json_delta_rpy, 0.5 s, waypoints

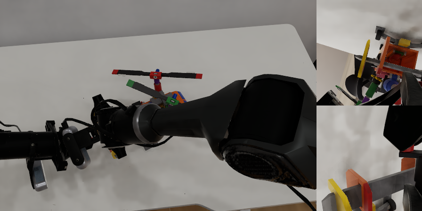R 337 112 108, 46 18 -87, 81 30 50, 13. L 307 166 93, 18 -85 -50, 90 34 -27, 11. Camera 19 24 718, 51 -6 -86, -11 -99 0

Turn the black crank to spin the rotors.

{"right": {"position": {"x": -3.0, "y": 0.8, "z": -0.4}, "rotation": {"roll": 0.0, "pitch": 0.0, "yaw": 0.1}, "grip": 0.03}, "left": {"position": {"x": -2.9, "y": -1.0, "z": 7.2}, "rotation": {"roll": 0.2, "pitch": -0.3, "yaw": 1.2}, "grip": 0.00}}
